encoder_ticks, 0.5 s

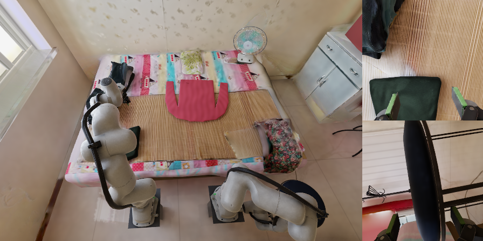R joints -120 75 6 -127 149 81 -105, -49 -782 -148, 6 -99 -11, -1 11 -99, 87. L joints 10 11 5 -108 -1 134 2, 650 451 298, 25 7 -97, 26 -97 0, 87. Camera -178 7 1268, 56 -1 -83, -5 -100 -2
678,2904,2118,603,3741,2965,849,87,2158,2171,2108,821,2035,3571,2068,87

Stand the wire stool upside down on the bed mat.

637,2960,2151,659,3717,2930,817,88,2158,2171,2108,821,2035,3571,2068,88
